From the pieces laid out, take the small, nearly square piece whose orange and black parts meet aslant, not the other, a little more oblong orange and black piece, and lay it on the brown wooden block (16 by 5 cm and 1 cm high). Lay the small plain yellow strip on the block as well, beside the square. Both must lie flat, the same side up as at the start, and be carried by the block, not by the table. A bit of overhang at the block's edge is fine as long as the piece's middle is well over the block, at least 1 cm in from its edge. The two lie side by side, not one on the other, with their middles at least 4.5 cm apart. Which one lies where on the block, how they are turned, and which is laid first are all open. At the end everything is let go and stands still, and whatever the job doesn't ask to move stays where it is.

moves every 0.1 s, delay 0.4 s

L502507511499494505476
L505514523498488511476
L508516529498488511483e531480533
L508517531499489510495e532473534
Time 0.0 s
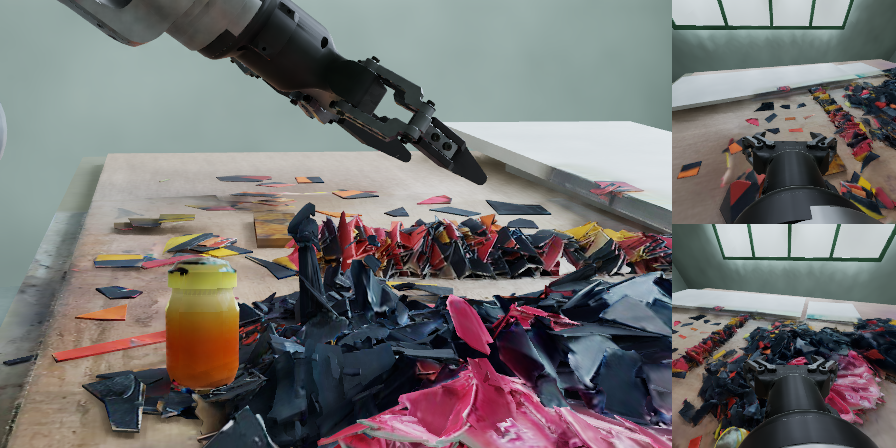C511 R523531442574559532540500408102e381484390 L497532614579560490487500401102e350479629

L504516526499491509500
L505516526499492509500
L506519530499490510500e531481521
L505515528500491508500e527478520
L505515528499491508500
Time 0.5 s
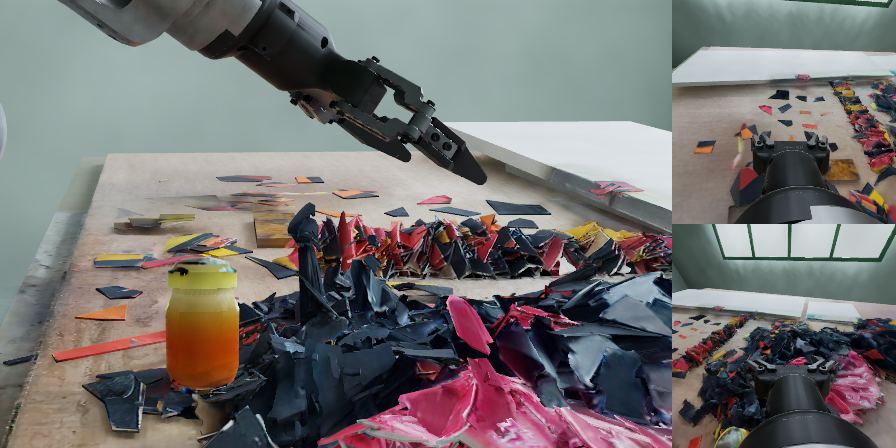C511 R523531442574559532540500408102e381484390 L500539625569572501506495400079e361474639

L505519530498490510500
L505515528500491508500e534469517
L504516527500491508500e535470515
L503518528500491509500
L504518527499491508500
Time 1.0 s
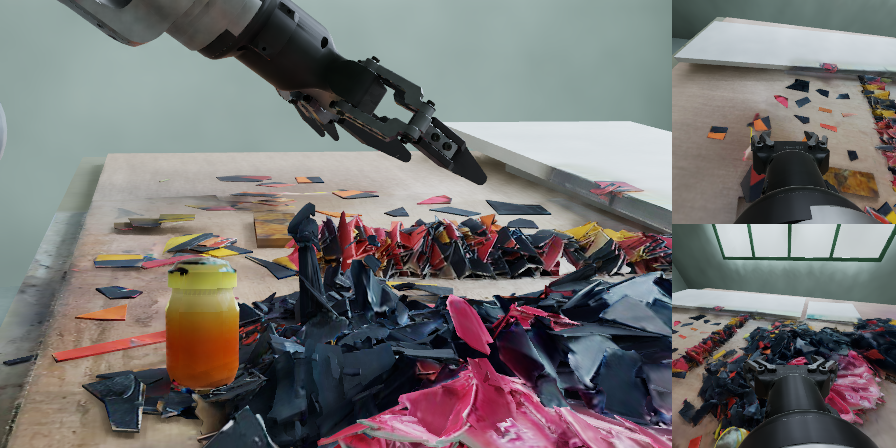C511 R523531442574559532540500408102e381484390 L503547638556582508523494403079e374467648

L504511514498494504500e513507500
L503508512499495503500e513499502
L501509512500496504500
L501511510500496504500
L501510508499496504500e513499501
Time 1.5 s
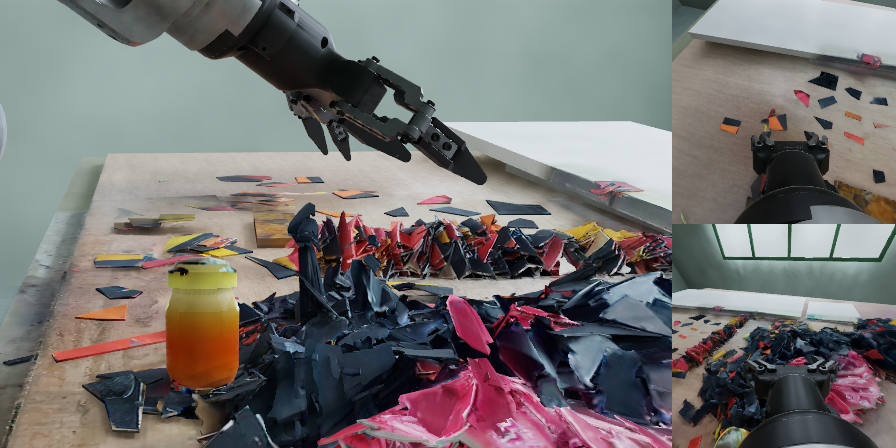C511 R523531442574559532540500408102e381484390 L506555649542590514538496407079e388465651

L501507507499497503500e512495502
L500505510500497502500
L500505508500497502500
L501506506500498503500
L501507505500498503500
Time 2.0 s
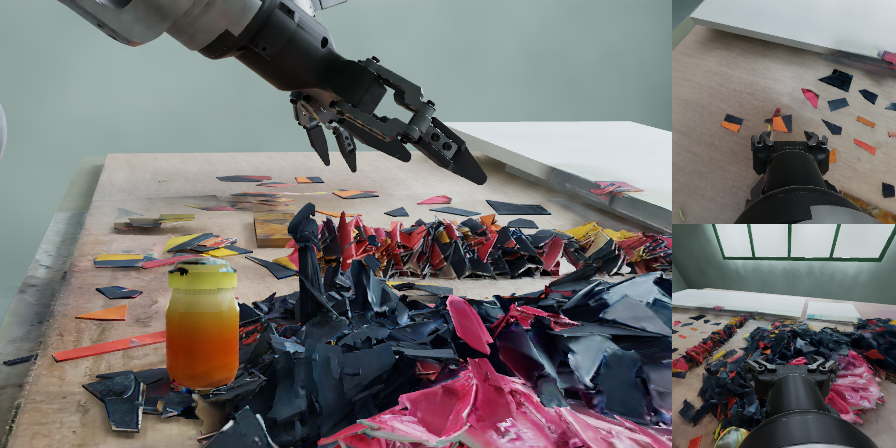C511 R523531442574559532540500408102e381484390 L507560653536592515544497410079e394466651

L499504505
L499502502
hold
hold
hold
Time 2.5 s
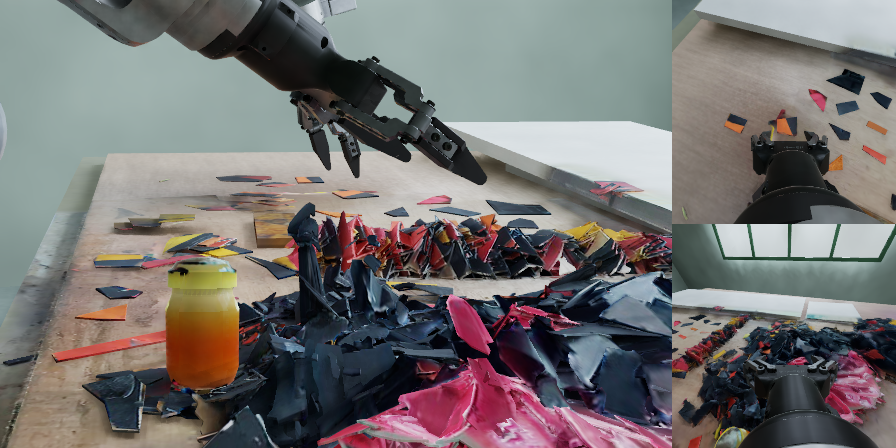C511 R523531442574559532540500408102e381484390 L507562657532593516548499412079e398466652

hold
L501503500500500500487
L503505501500500500487
L502504501500500500491
L502503502e505493502
L504505502e507492502
L502503503
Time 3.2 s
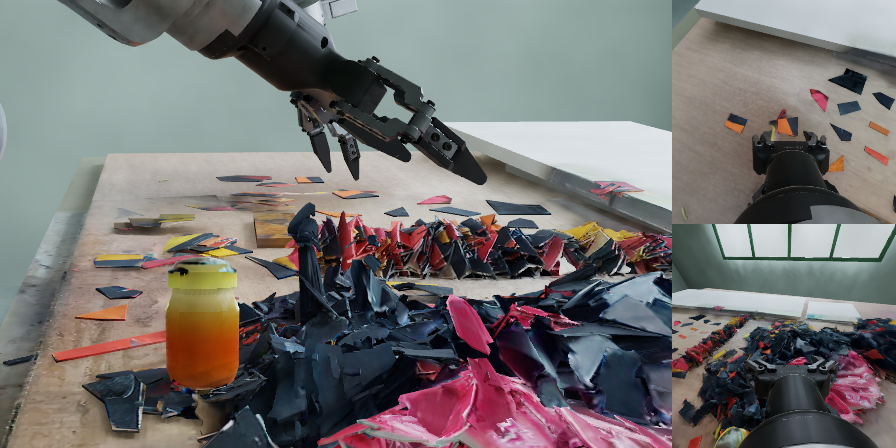C511 R523531442574559532540500408102e381484390 L508563657531593517548499412072e399466652

L502503503
L504504503
L503503502
L503504501e506493502
L504504502500501500500e507492502
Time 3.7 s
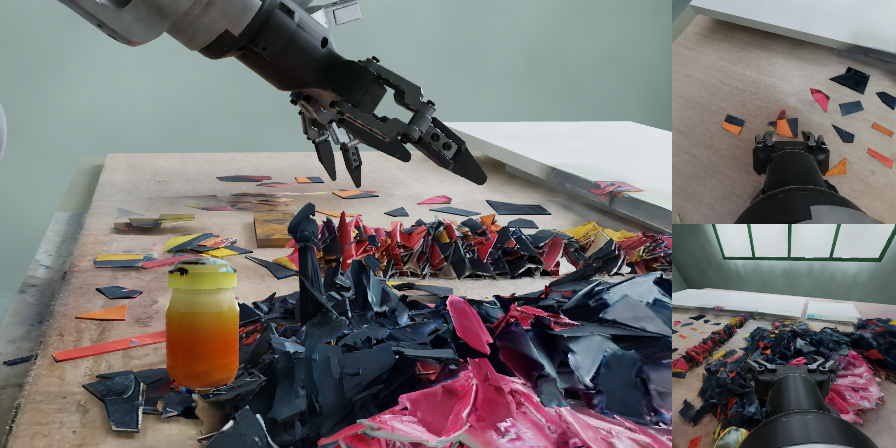C511 R523531442574559532540500408102e381484390 L509565657531594516548499412067e401465652

L502503504
L500502503
L500503500
L500503500
L500503500e503493502
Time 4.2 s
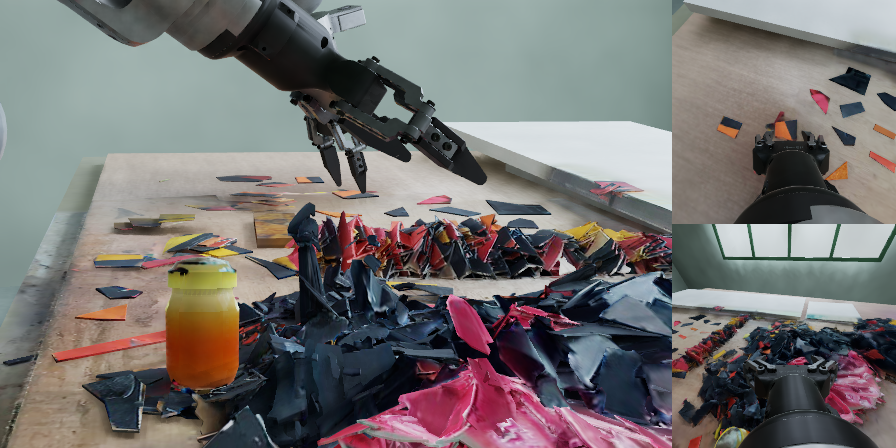C511 R523531442574559532540500408102e381484390 L510567658531594516547499412067e403464652

L500502501e504491502
L500501502
L500501502
L500502501
hold
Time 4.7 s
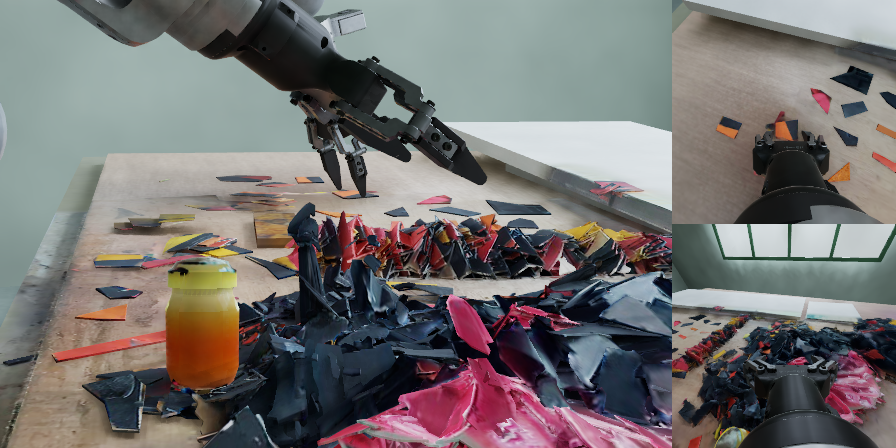C511 R523531442574559532540500408102e381484390 L510568658531594516547499412067e404463652

L500502501
L501503500e504493501
L500503500e504492501
L498503501
L500500500
hold
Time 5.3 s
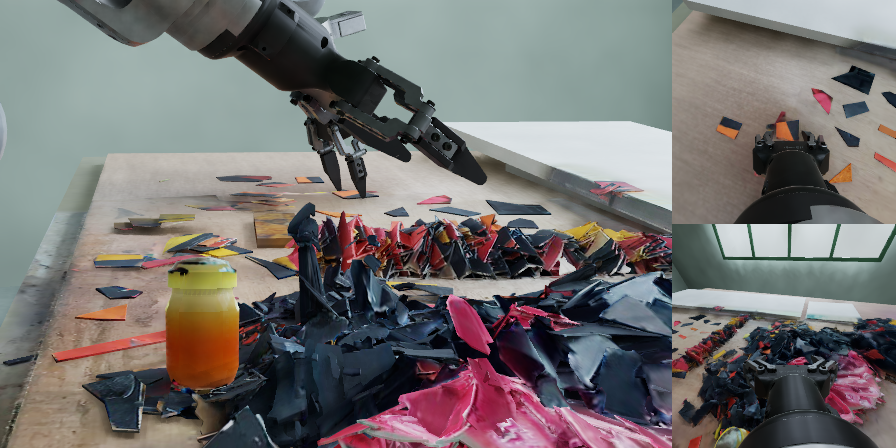C511 R523531442574559532540500408102e381484390 L511569658532593516547499412067e405462652

hold
hold
hold
L500501500500500500495
L500501500500500500495
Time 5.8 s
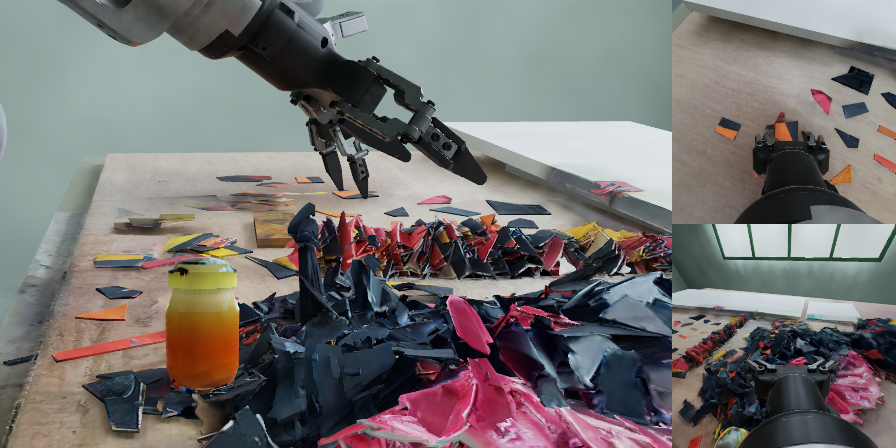C511 R523531442574559532540500408102e381484390 L511569658532593516547499412067e406461653

L499501500500500500492
L499501500500500500492
L499501500500500500492
L499501500500500500492
L499501500500500500492
L498502500500500500492
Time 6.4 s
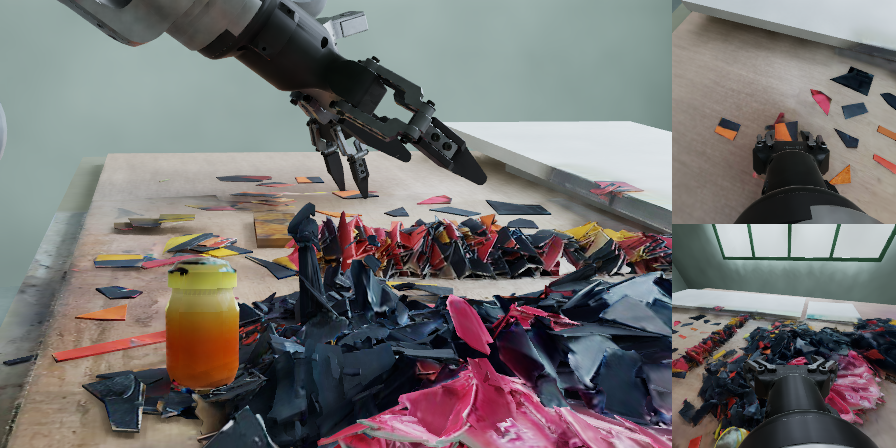C511 R523531442574559532540500408102e381484390 L512569658532593516547499412060e406461653

L498500500500500500492
L498498499500500500495
L498494499500500500495
L500489499500501500506
L502482500e499487503
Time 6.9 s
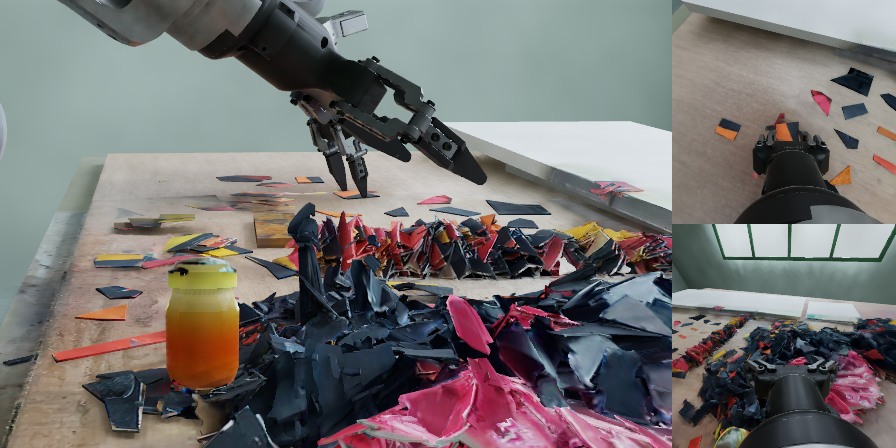C511 R523531442574559532540500408102e381484390 L512569658532593516547499412054e406460653

L503477500e498486503
L502485501
L501495498
L501498498
L502498499
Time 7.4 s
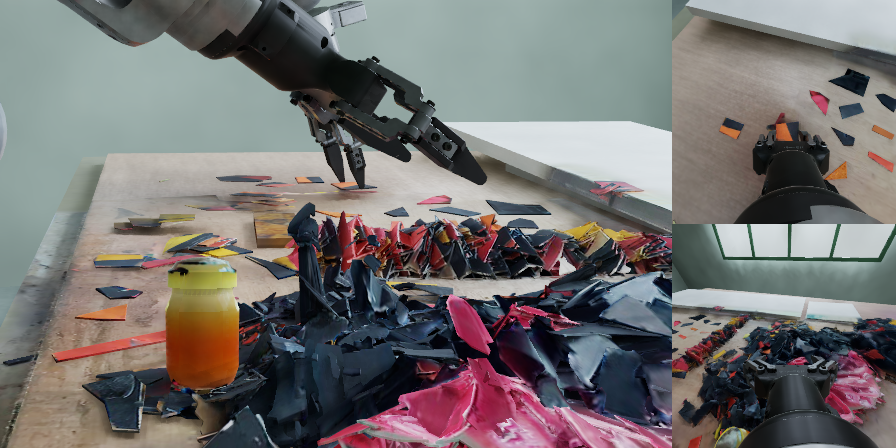C511 R523531442574559532540500408102e381484390 L511564658532594516547499412054e405458653

L502498499
L502498499
L501498500
hold
hold
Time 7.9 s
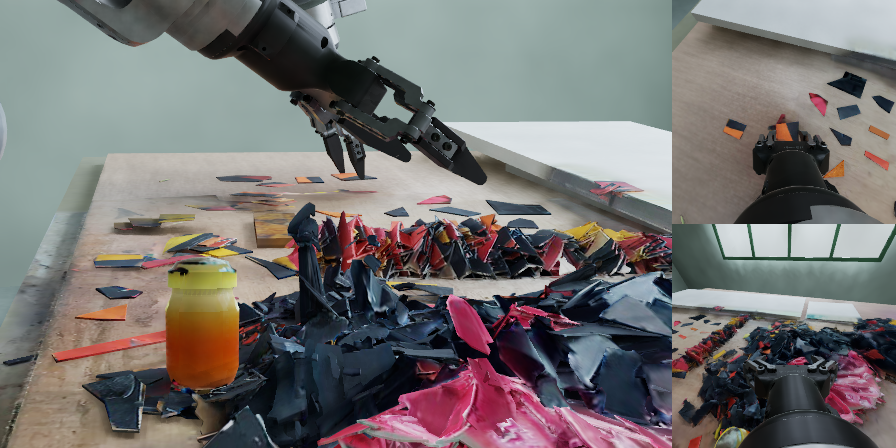C511 R523531442574559532540500408102e381484390 L511562658532593516547499412054e405456654

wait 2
L497496490500503500500
L493492480500506500500
L489491471500508500500
L486492467500508500500
L488495473500505501500
L487498473500505501500
L486498469500505500500
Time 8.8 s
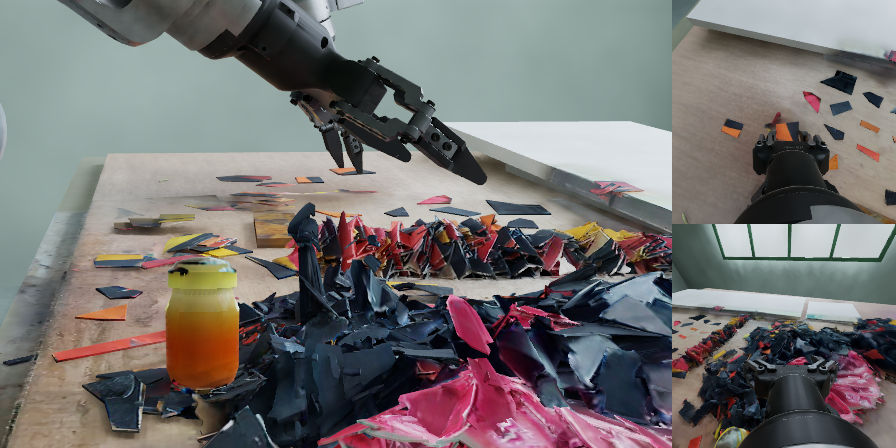C511 R523531442574559532540500408102e381484390 L510559653533593514542499409054e403454654

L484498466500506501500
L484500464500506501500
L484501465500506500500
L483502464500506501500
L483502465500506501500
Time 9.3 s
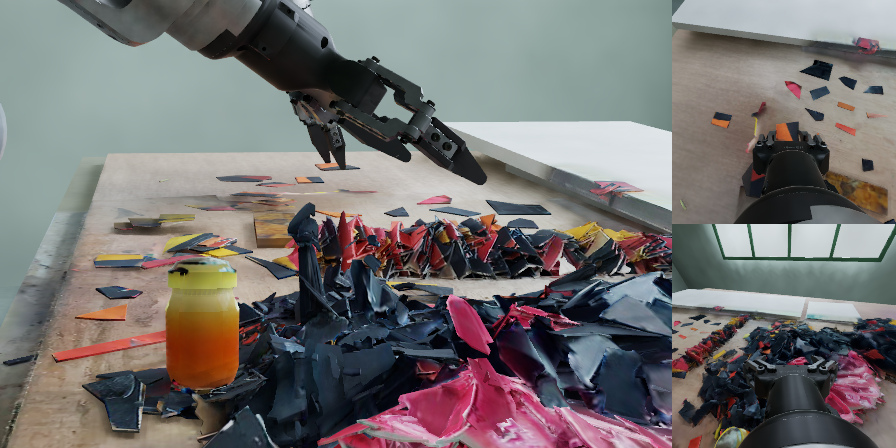C511 R523531442574559532540500408102e381484390 L504556639535593511533499406054e399451655

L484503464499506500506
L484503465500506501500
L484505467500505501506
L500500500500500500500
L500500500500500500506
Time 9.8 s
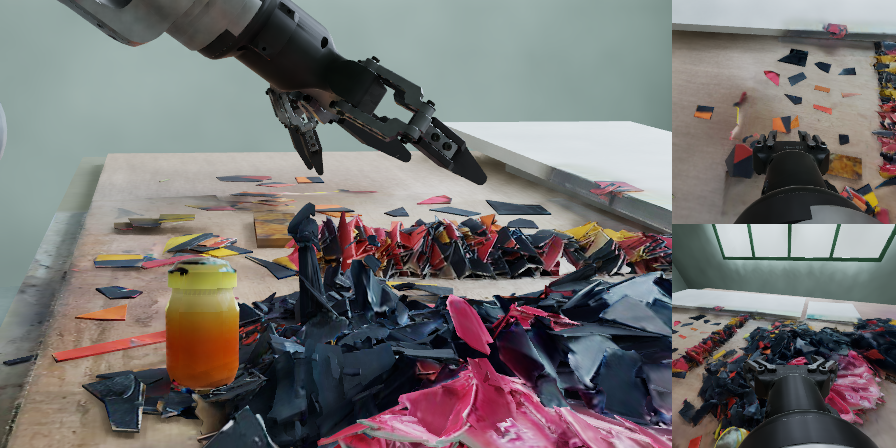C511 R523531442574559532540500408102e381484390 L497555621536593507524499403050e398450655

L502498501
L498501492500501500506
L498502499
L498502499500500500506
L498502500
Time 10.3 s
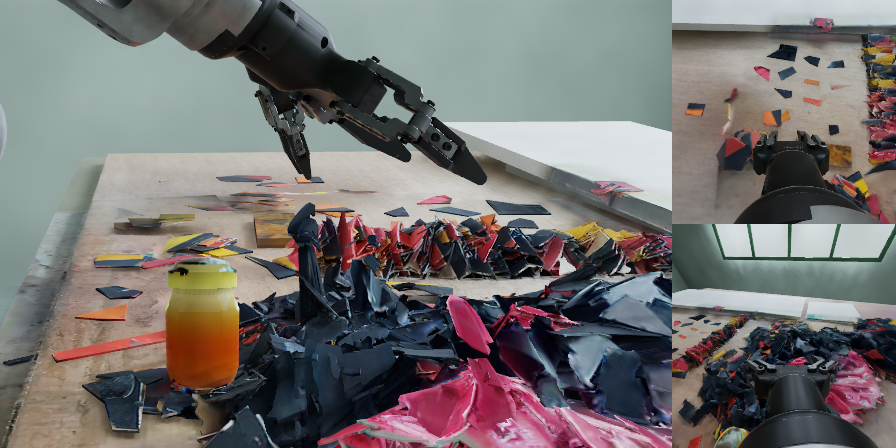C511 R523531442574559532540500408102e381484390 L495555614536593506520499402045e398450655

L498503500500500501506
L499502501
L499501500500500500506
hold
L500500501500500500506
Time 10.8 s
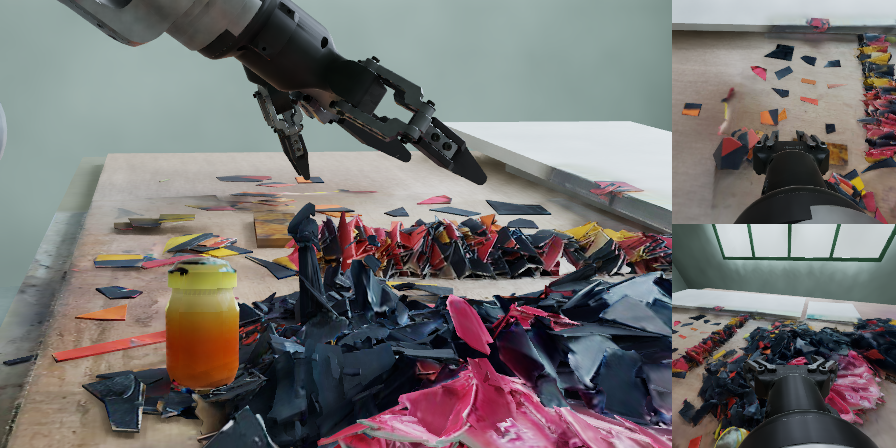C511 R523531442574559532540500408102e381484390 L494555613536593506520499402040e398450655

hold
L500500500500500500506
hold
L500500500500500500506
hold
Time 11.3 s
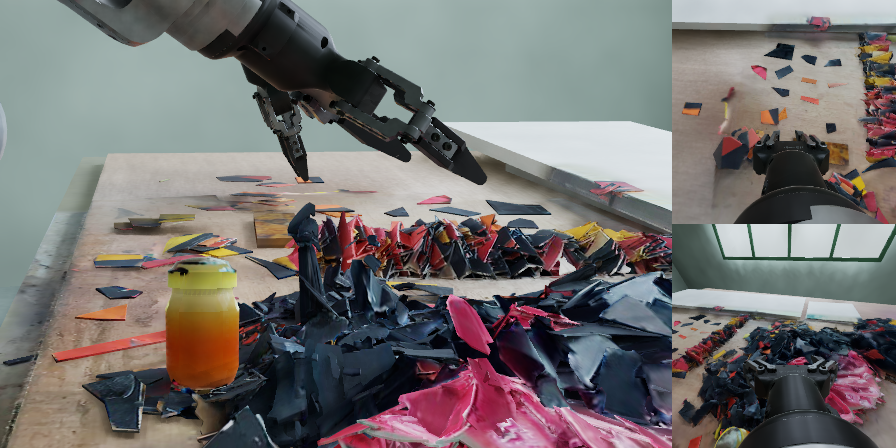C511 R523531442574559532540500408102e381484390 L494556613536593506520499402036e398451655

L500500500500500500506
hold
L500500500500500500506
hold
L500500500500500500506
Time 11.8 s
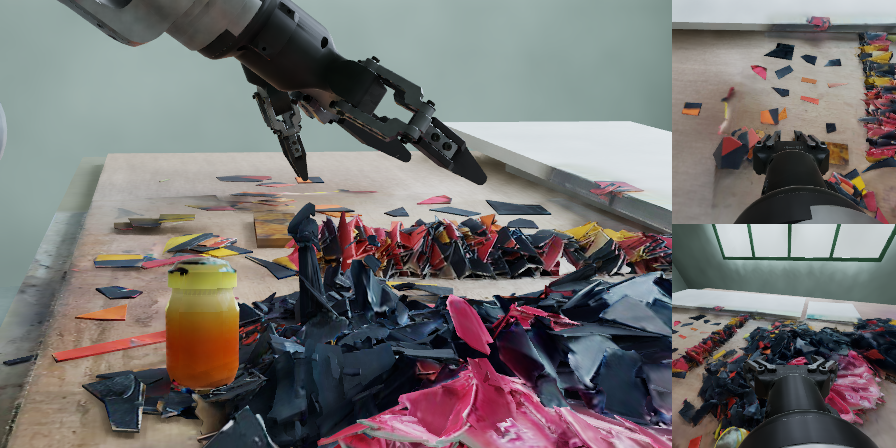C511 R523531442574559532540500408102e381484390 L494556613536593506520499402031e398451655

hold
L500500500500500500506
hold
L500500500500500500506
hold
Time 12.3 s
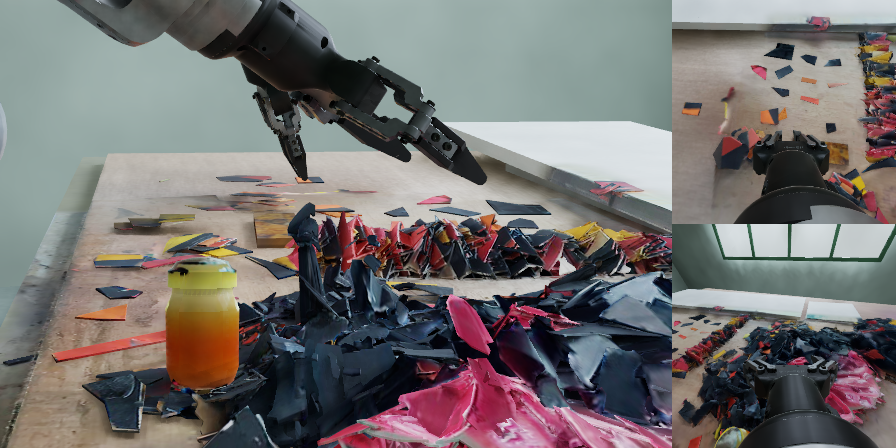C511 R523531442574559532540500408102e381484390 L494556613536593506520499402026e398451655

L500500500500500500506
hold
L500500500500500500506
hold
L500500500500500500506
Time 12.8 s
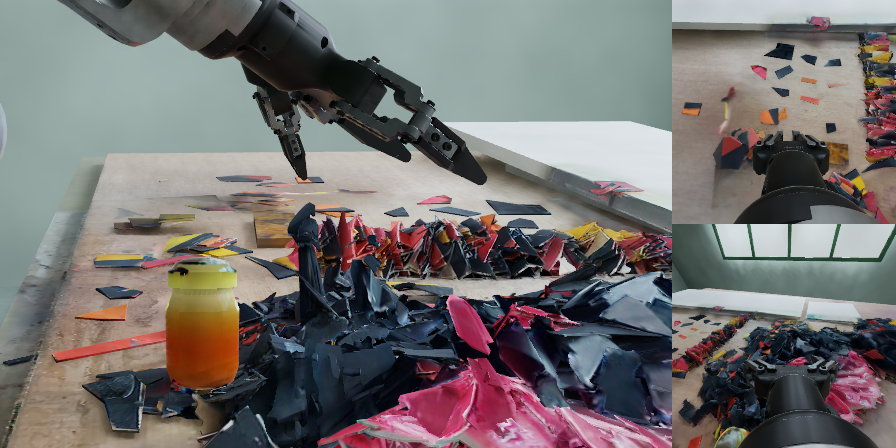C511 R523531442574559532540500408102e381484390 L494556613536593506520499402021e398451655

hold
L500500500500500500506
hold
L500500500500500500506
hold
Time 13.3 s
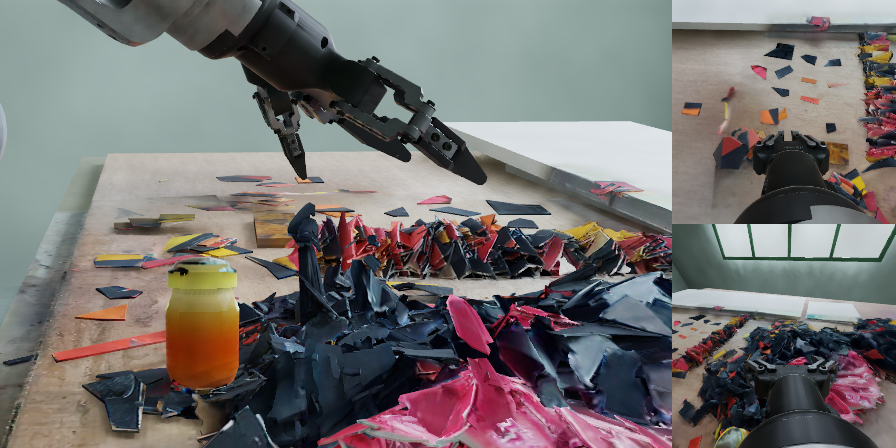C511 R523531442574559532540500408102e381484390 L494556613536593506520499402017e398451655

L500500500500500500506
hold
L500500500500500500506
hold
L500500500500500500506
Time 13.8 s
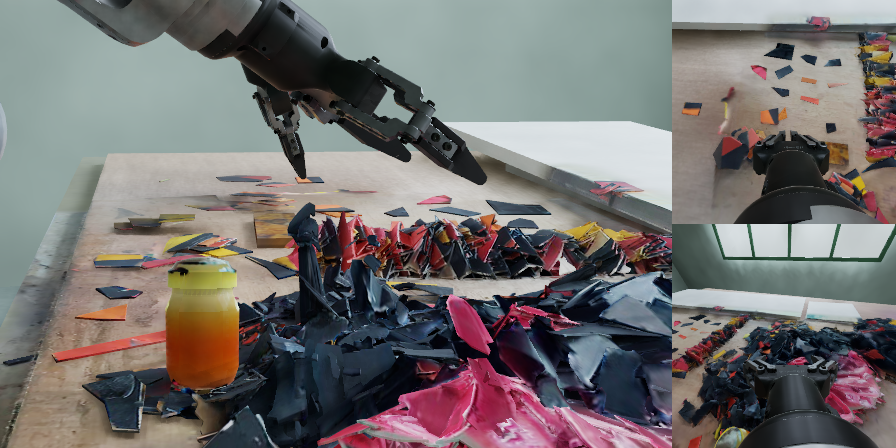C511 R523531442574559532540500408102e381484390 L494556613536593506520499402012e398451655

hold
L500500500500500500506
hold
L500500500500500500506
hold
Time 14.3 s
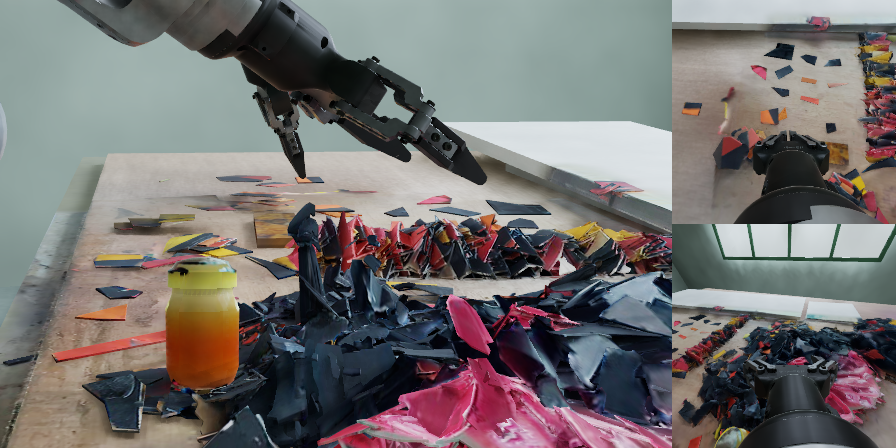C511 R523531442574559532540500408102e381484390 L494556613536593506520499402007e398451655

L500500500500500500506
hold
L500500500500500500506
hold
L500500500500500500506
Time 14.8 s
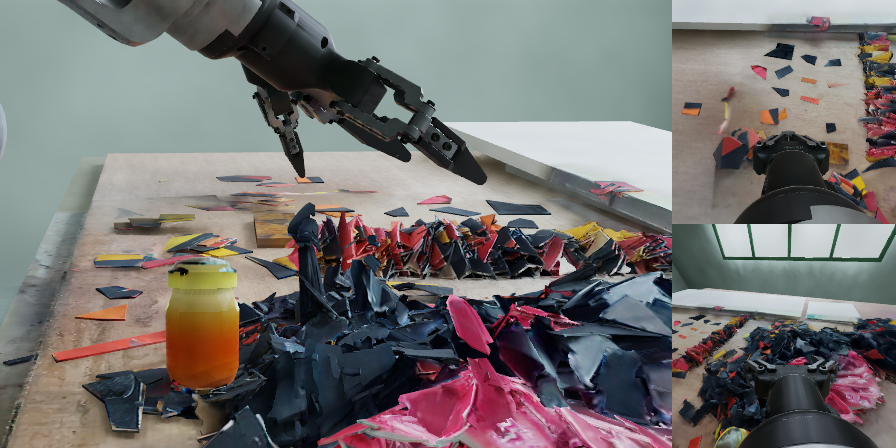C511 R523531442574559532540500408102e381484390 L494556613536593506520499402002e398450655

hold
L501501501500508500540
L502501503500516500540
L502503509501517501540
L503504510501517501531
L503504511500517500519
L503504512500517500509
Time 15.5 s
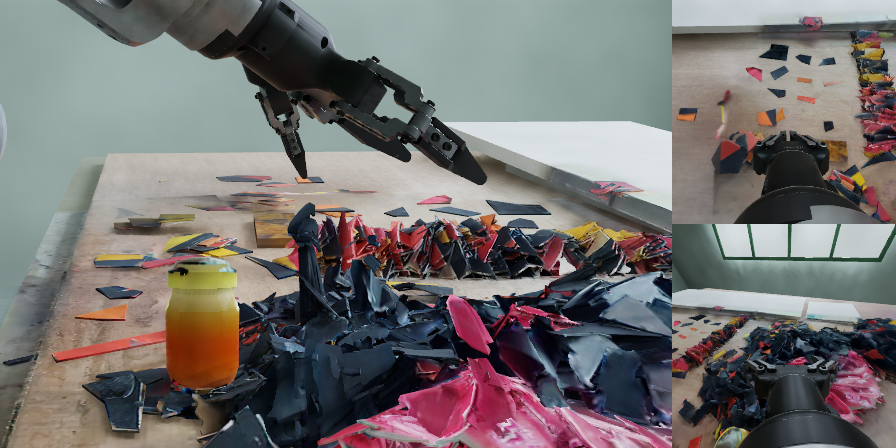C511 R523531442574559532540500408102e381484390 L495556612537593502511498401019e398450655

L503505512501517501500
L503505512501518502500
L504504513501518502500
L505504513501517501500
L505505512501517500500
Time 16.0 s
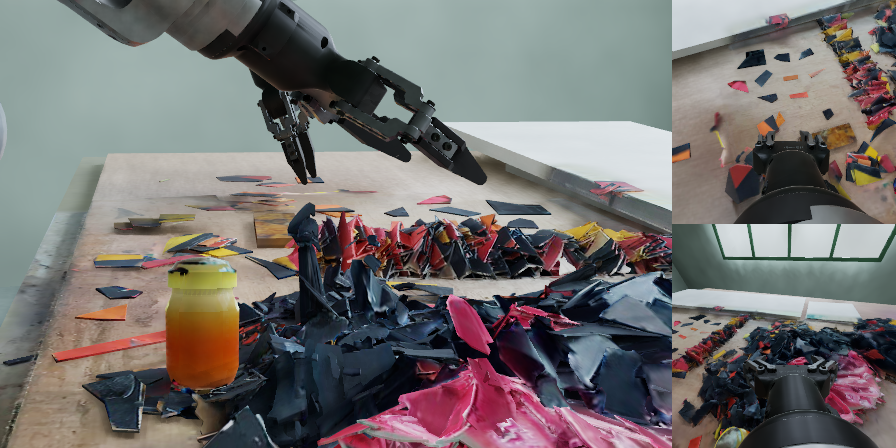C511 R523531442574559532540500408102e381484390 L496557616536593490477499403058e396446655

L505506511500517500500
L505505511500517500500
L505505512501517500500
L505506511501517500500
L505506510500518500500
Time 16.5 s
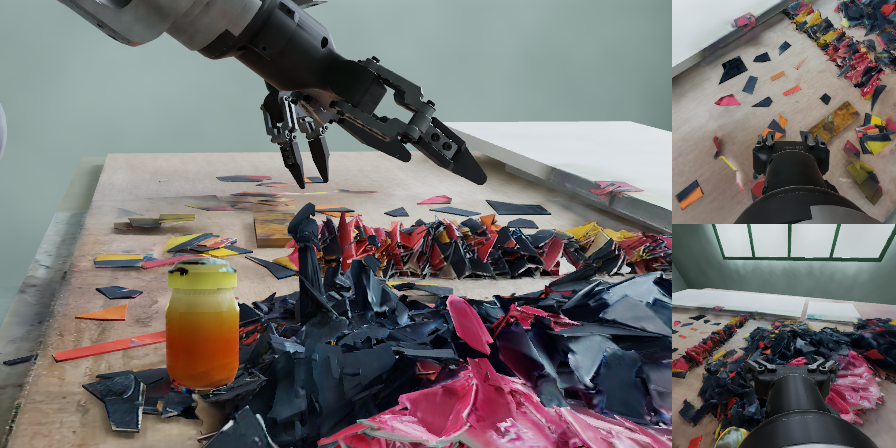C511 R523531442574559532540500408102e381484390 L498560620530593479445499416058e401444655

L505506511500518500500
L505506512501517500500
L504507510501516500500
L504506508501514500500
L503505507501510500500
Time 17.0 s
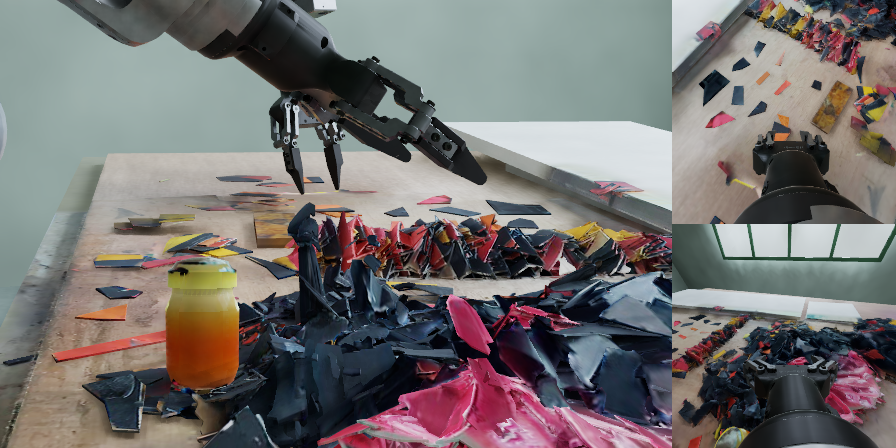C511 R523531442574559532540500408102e381484390 L499562624521593471420499440058e407445655

L503505506500510500500
L502506506500512501500
L502506506501512500500
L502504505501506500500
L500502503
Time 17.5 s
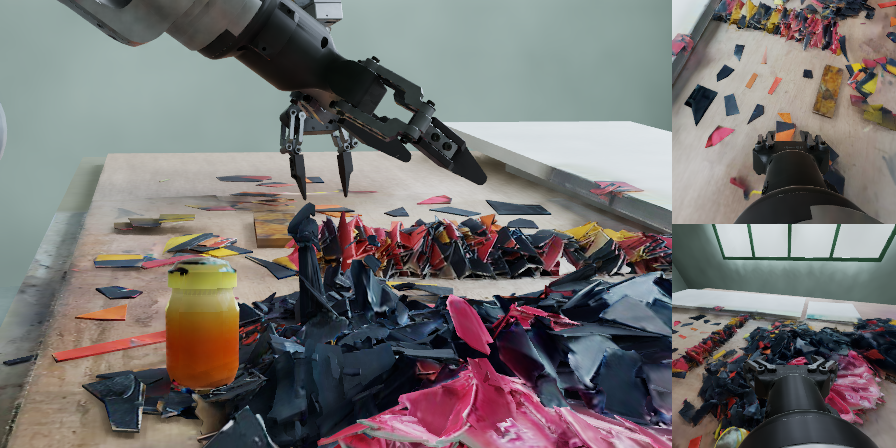C511 R523531442574559532540500408102e381484390 L501565627513593467407500463058e414446654

hold
hold
hold
L499503500
L499504500500501500500
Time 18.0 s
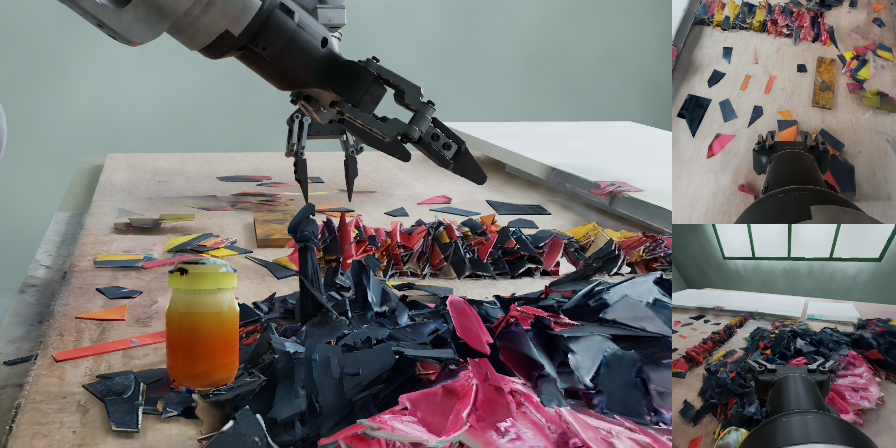C511 R523531442574559532540500408102e381484390 L501567629508594466403499475058e419447653

L500504500
L501504500
L501503500
L501502500
L501502500
L501502500
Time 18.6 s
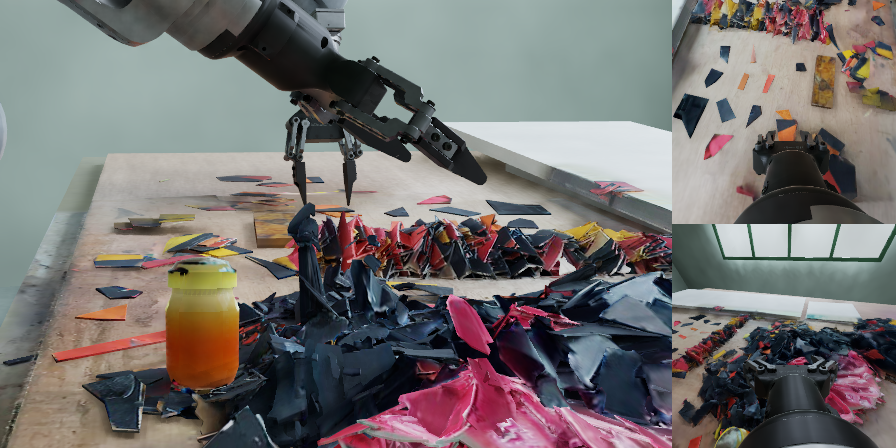C511 R523531442574559532540500408102e381484390 L501568628508594466403499475058e419448652

L501502500
L500503500
L500500500
hold
L500499500
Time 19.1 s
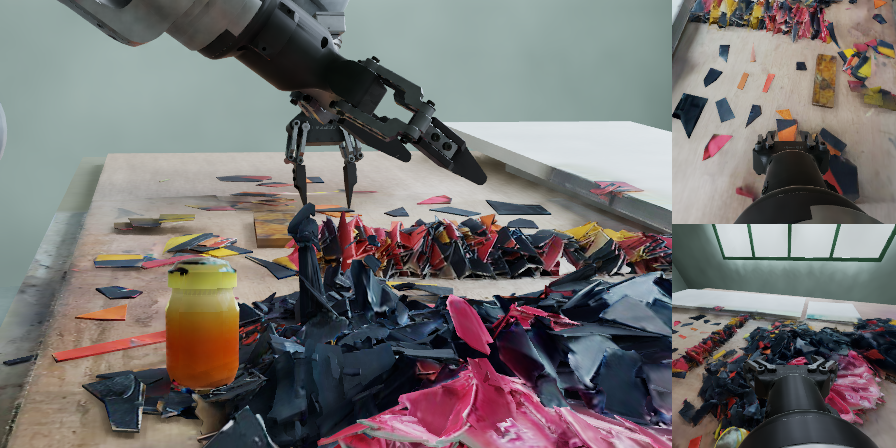C511 R523531442574559532540500408102e381484390 L501569628508594466403499475058e420448652

hold
L500500500500500500495
L500500500500500500495
L500500500500500500492
L500500501500500500492
L500500501500500500492
L500500501500500500492
L500501501500500500492
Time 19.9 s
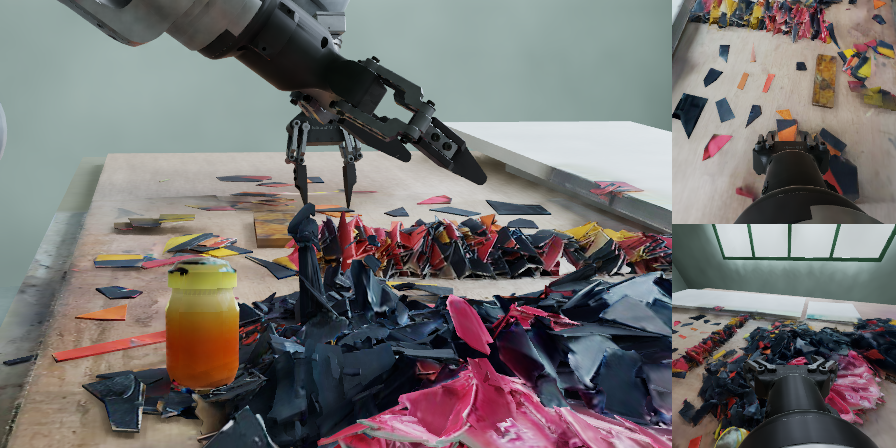C511 R523531442574559532540500408102e381484390 L501569628508594466403499475055e420448652

L500501500500500500492
L500499500500500500495
L500497500500500500495
L500492500500500500506
L501488500
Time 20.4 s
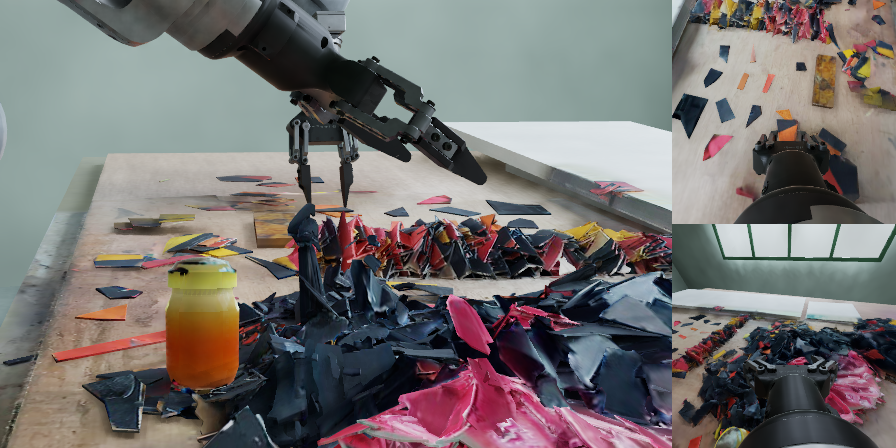C511 R523531442574559532540500408102e381484390 L501569628508594466403499476046e420448652

L502482499
L502478499
L503485499
L502494498
L501498498
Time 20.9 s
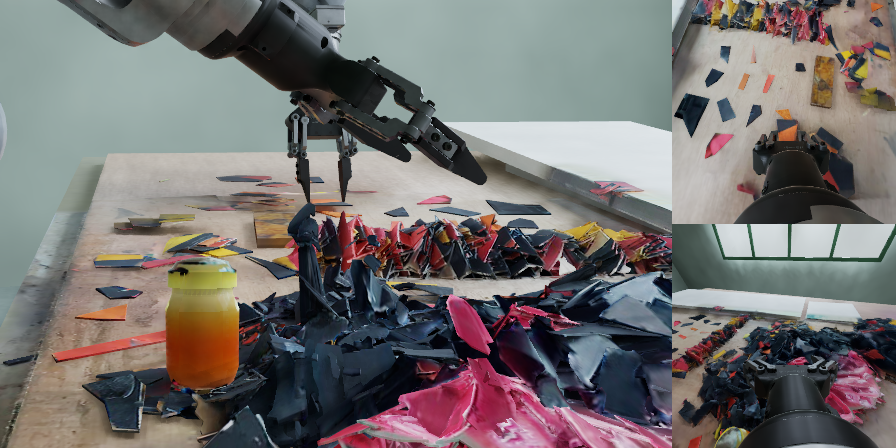C511 R523531442574559532540500408102e381484390 L500566629507594466403498475046e419447653

L501498499
L501498499
L501498499
L501499499
hold
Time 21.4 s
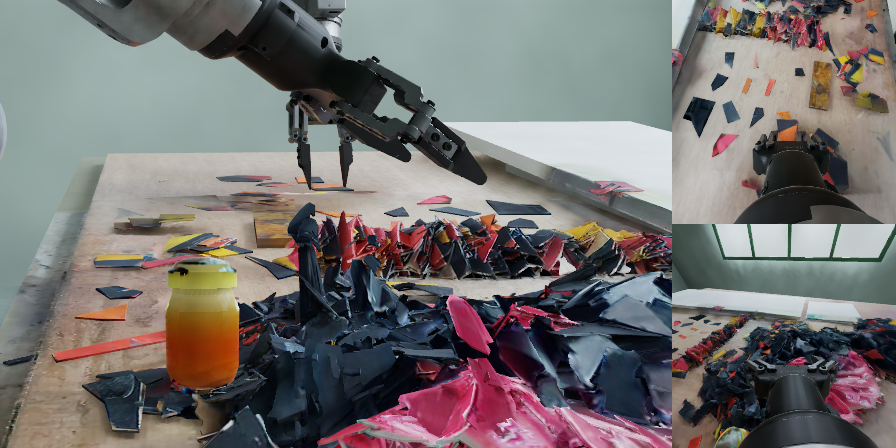C511 R523531442574559532540500408102e381484390 L501561629508594466403499476046e417446653

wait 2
L495499490500502500500
L490498480500505500500
L486497470500506500500
L484497467500506500500
L486498473499505500500
L486500472499504500500
L484503471500504500500
L482504468500504500500
L487503479
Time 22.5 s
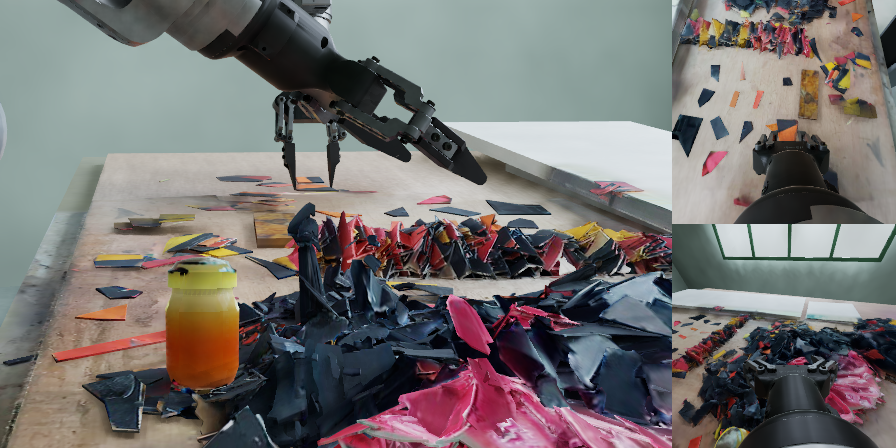C511 R523531442574559532540500408102e381484390 L496560618505594465401499483046e414445654

L489505484499503501500
L491507486
L490508485500502500500
L491506487500502500500
L492505489
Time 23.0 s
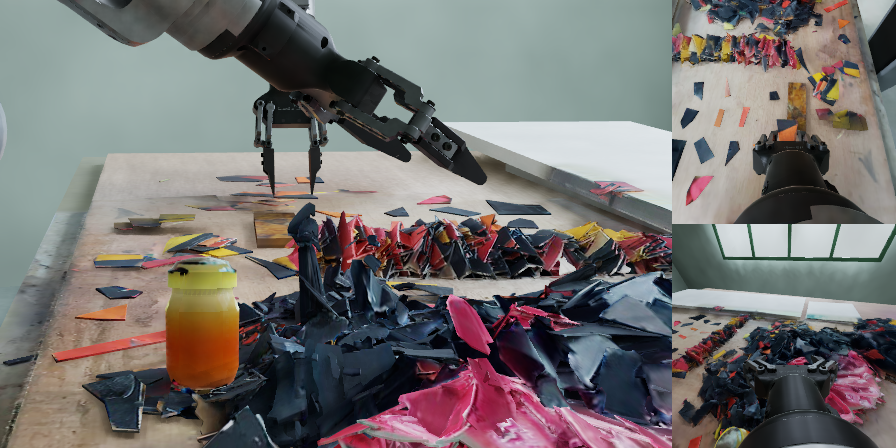C511 R523531442574559532540500408102e381484390 L490561606504594465401500488046e412445654

L494505492500501501500
L495504492
L495504493500502500500e499506500
L495504493e499506500
L496503493
